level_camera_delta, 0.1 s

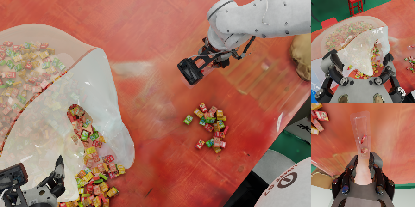R 160 1152 361, -6 100 -5, -56 1 83, 32. L -267 912 40, -33 56 76, 92 0 40, 120. Camera 1203, 0 98 20, 100 0 0

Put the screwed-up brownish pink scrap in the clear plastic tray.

R527459516495500509530
